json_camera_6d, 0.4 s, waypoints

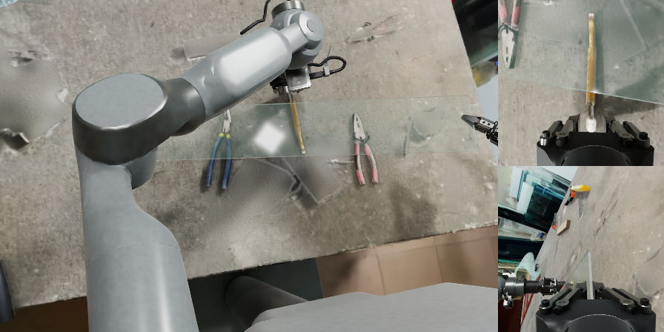R 488 -107 859, -81 -47 36, 31 18 93, 11. L 100 -180 934, 11 15 98, -97 21 7, 35. Camera 867, 16 -21 -96
{"right": {"position": [0.488, -0.107, 0.859], "rotation": [0.503, -0.864, -0.003, 0.308, 0.177, 0.935], "gripper": 0.011}, "left": {"position": [0.100, -0.180, 0.934], "rotation": [0.196, 0.965, -0.173, -0.975, 0.211, 0.073], "gripper": 0.035}}

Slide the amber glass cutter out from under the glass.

{"right": {"position": [0.488, -0.109, 0.858], "rotation": [0.504, -0.864, -0.004, 0.307, 0.175, 0.935], "gripper": 0.005}, "left": {"position": [0.101, -0.180, 0.934], "rotation": [0.196, 0.965, -0.173, -0.975, 0.211, 0.073], "gripper": 0.034}}
